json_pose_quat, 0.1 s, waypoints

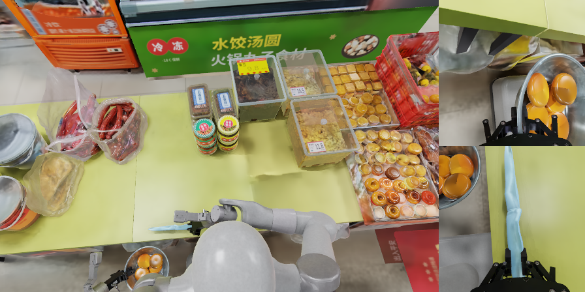R 248 153 36, 1 59 -81, 100 -4 -2, 13. L 100 434 -50, 48 -45 -75, -2 -87 50, 6. Camera 35 27 1226, 45 -2 -89, -7 -100 -1
{"right": {"position": [0.248, 0.153, 0.036], "rotation": [0.220, -0.688, -0.656, -0.218], "gripper": 0.013}, "left": {"position": [0.100, 0.434, -0.050], "rotation": [0.252, 0.935, 0.053, 0.244], "gripper": 0.006}}

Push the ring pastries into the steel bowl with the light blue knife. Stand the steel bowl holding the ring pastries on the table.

{"right": {"position": [0.302, 0.081, 0.034], "rotation": [0.205, -0.697, -0.650, -0.221], "gripper": 0.000}, "left": {"position": [0.094, 0.438, 0.009], "rotation": [0.246, 0.937, 0.053, 0.243], "gripper": 0.000}}
